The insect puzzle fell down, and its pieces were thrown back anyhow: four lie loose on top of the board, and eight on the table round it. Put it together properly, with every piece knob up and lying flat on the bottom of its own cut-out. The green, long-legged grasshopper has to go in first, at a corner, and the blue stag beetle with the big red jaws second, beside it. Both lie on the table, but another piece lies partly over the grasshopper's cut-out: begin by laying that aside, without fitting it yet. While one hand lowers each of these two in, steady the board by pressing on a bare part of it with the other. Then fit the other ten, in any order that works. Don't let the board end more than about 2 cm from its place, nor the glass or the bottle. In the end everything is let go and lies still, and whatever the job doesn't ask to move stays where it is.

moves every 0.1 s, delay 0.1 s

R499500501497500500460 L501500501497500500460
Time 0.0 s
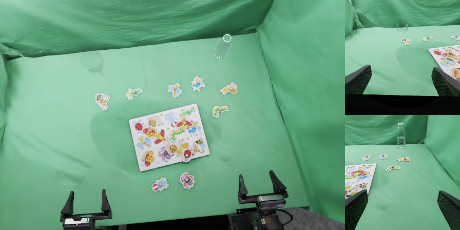C579 R576722236489532594599502511100 L430720221493526596600507506100

R498501501495499499460 L501501502495501500460
R496501503490498498460 L502502506489502500460
R494500505486496496462 L504501509485503498462
R487503512478492493475 L507503518476506499475
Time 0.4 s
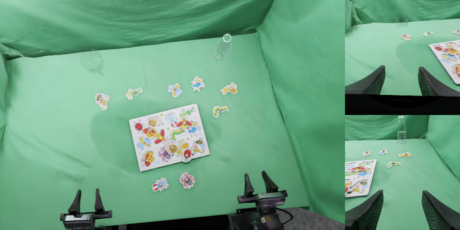C579 R575723237488540591599502512045 L430722222493534594600508504047

R480506517471488491491 L511505526469509500490
R471509525468484488500 L515507537466512502500
R465512530468481486500 L518510545465514502500
R455516539470478485500 L522513556467516501500
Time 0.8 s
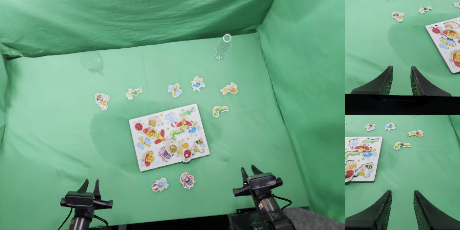C579 R568726243482569570597499525028 L433724232500564576599509492029

R450518545472475484500 L525515564469518501500
R444520550476474486500 L529516571474520500500
R441522551480474488500 L531517574478521499500
R439522551485475491500 L532517574483522497500
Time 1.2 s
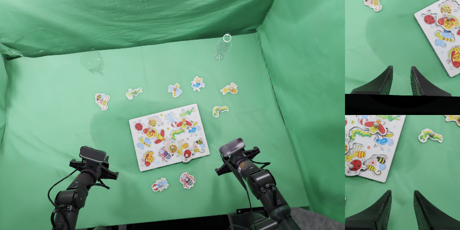C579 R551732258481590538586496551028 L440730254511587547595504470029

R439522551488475493500 L532517575487522495500
R440521551491476495500 L533517574493523494500
R441521550493477496500 L534516574496523493500
R450516542496481498500 L534515574501524493500
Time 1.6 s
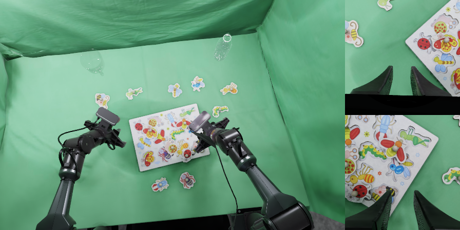C579 R528741280480596519566499575028 L450737284525592530583495445029

R459512533498484500500 L534514574504525492500
R473512517499490500500 L533513571509525492500
R482514504499494500500 L532511566512524492500
R489513497499497499500 L527507550512520494500
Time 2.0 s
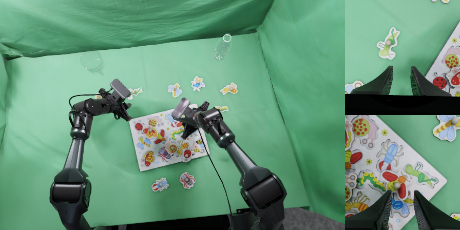C579 R518745288478596515557500583028 L458743308538588529568495427029

R491510497 L522503537511516495500
R494505499 L512505520507510496500
R497502501 L505508509503506497500
R498501501 L501508502500503497500
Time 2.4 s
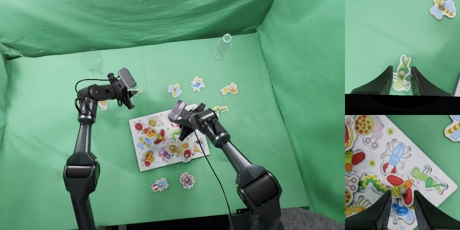C579 R516748286479597514555500584028 L462747320545583532556502417029

L498506501
hold
L500498500
L501495500
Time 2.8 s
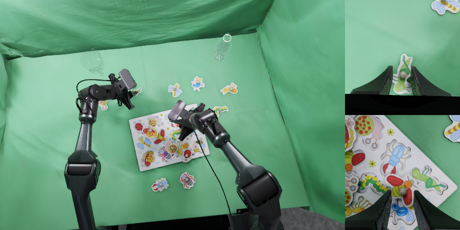C579 R516748287479597514555500584028 L462751321546583531554501416029

L502495500
L502495499
L502496499
L502496499
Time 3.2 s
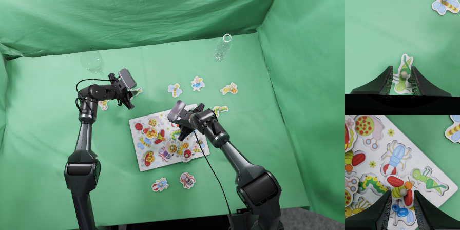C579 R515749287478597514554500584028 L462750321546583531554502416029

L502496499
L502496499
L502496499
L502496499
L502496499
L502496499
L502496499
R499505500 L502496499
R498511500500499501500 L502496499
R498515500 L502496499
R499516499 L502496499
R500514498 L502496499
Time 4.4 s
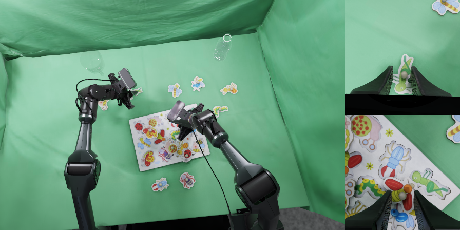C579 R515752287478596515554500584028 L462750321546583531554502416029

R500512498 L502496499
R500509498 L502497499
R501508497 L501497499
R501506497499499500471 L501497499
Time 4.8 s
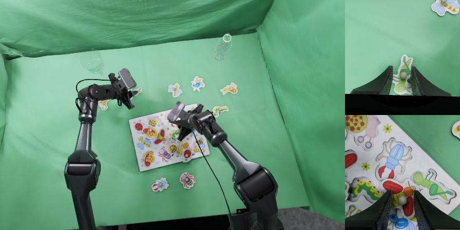C579 R515755287478596515554500584028 L462750321547583531554501416029

R501505497499499500471 L501497499
R501503497499499500487 L501497499
R501501498499499500490 L501497499
R501497498499500500490 L501497499
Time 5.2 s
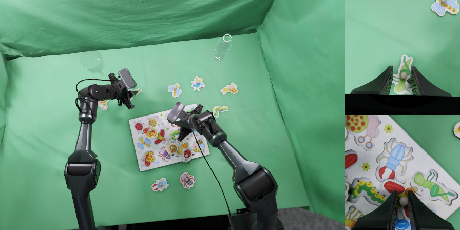C579 R514755287477596515554500584011 L462750321547583531554501416029

R501494498499500500490 L501497499
R502487498 L501497499
R502480498 L500498500
R512473496500509500490
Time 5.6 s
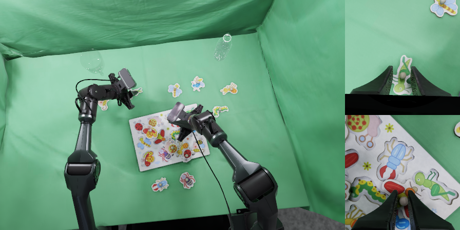C579 R515754287478597514554500584011 L463750321548582531554500416029

R521470495500517500490
R538478490499531500490
R553489487498540500490
R561496486498547500490
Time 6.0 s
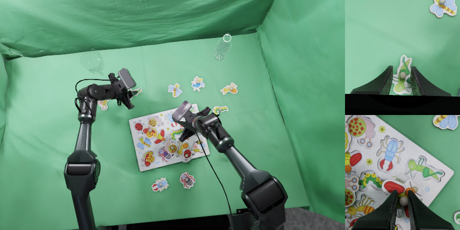C579 R521746284481597518571501571011 L462749321548582531554500416029

R562497488500549500490
R560498489501549501490
R560500489501548501490
R549511491501539501490
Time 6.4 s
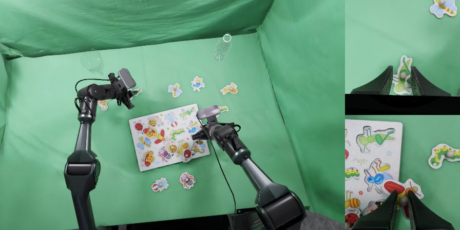C579 R541746279494597523597501524011 L462749321548582531554500416029

R539521492501531501490
R522524495501518500490
R510522498501509500490
R503517499501503500490
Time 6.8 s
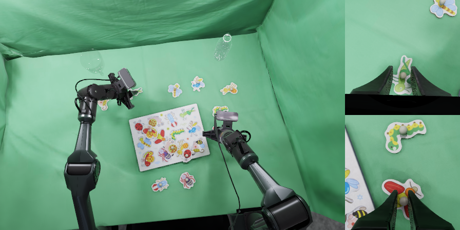C579 R552752276501597525600501491011 L462749321548582531554500416029

R500514498
R500510498
R500508498
R501506497
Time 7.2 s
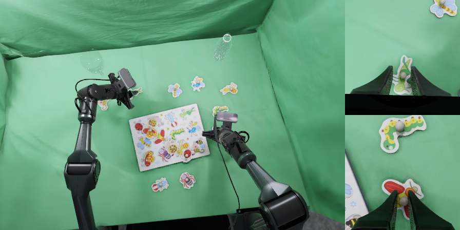C579 R552756277502596527599502488011 L462749321548582531554500416029

R501504497
R502503497
R502502497
R502502497
R502502497
R502502497
R502502497
R502502498
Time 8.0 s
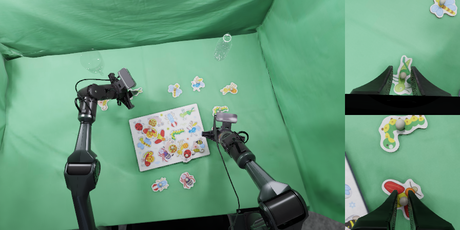C579 R552757276502596526599501489011 L462749321548582531554500416029

R501502498
R501501499
R501501498
R501501499
R501501499
R501501498
R501501498
R501501499
R501501498
R500500500499500499518 L500505499
R498499502499500499518 L500511499
R499499502499500499512 L500516498
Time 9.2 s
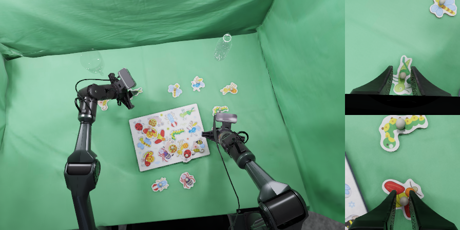C579 R551757276502596526599501489026 L463750320549582530553500415029

R500499501 L499516500
R500493501 L498514502
R500488501 L498512502
R496476499503499501500 L498511501
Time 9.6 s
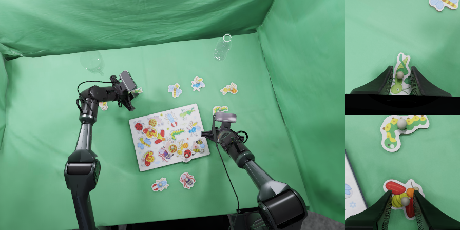C579 R551756276503597526599500489027 L463754320549582530553499415029

R492465498507498502500 L498510500
R470469486510491502472 L499508501501499501472
R452478472511485499472 L498506501501499501472
R437489463512480499487 L499504500500499501486
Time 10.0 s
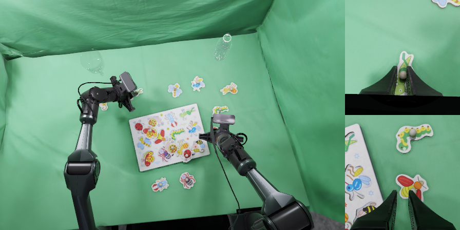C579 R543748272499594534600501498000 L463756320549582531553500415012

R431493462513478500500 L499502500500499501490
R429494462512477503500 L499498500500499501490
R428494462511478505500 L499494501500500501490
R438500467508482505500 L499488500
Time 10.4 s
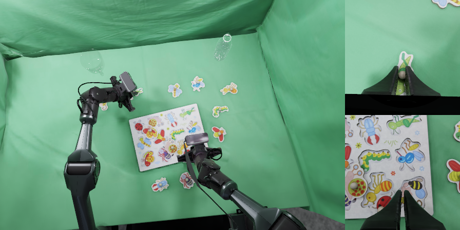C579 R520746259488589545597501525000 L463755320549582531553500415012

R448508472506485504500 L499481500
R468515482502492501500 L508474495498499502490
R481517490500496499500 L517465492498498502490
R490513495 L541469483497497504490
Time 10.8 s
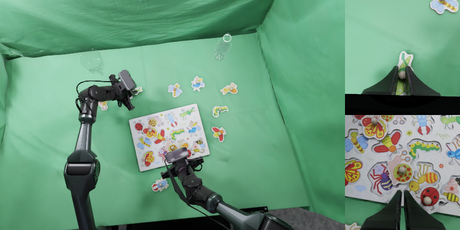C579 R507751250480587545593501538000 L463749320548582530555499416012

R492508496 L562479475497497505490
R494506498 L576491469495497505490
R495507500 L578498469495496505490
R497508502 L575500471495494506490
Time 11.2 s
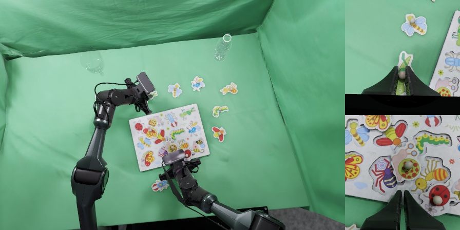C579 R505754249481587545592501538000 L483744312545586526555497417012

R499508501 L572499472496493506490
R500507500 L570497473497494505490
R502506500 L569495475497494504490
R503507499 L555501480497495504490
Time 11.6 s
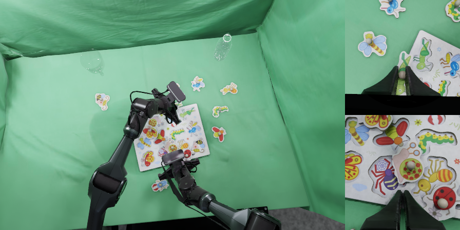C579 R505756250480587546592501538000 L508744302538589523560495420012

R504509498 L541508483497496504490
R504509498 L519514492498497504490
R504508498 L502516502500498503490
R504508498 L493514506
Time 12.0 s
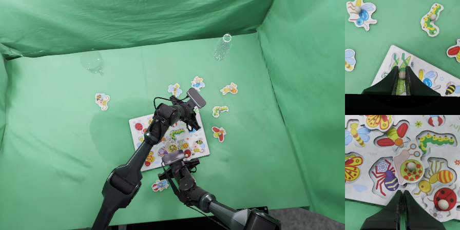C579 R504756250479586547592502538000 L522747296535592520562494422012

R505508498 L492511507
R505508498 L494507507
R505508498 L496502506
R504508498 L498500505
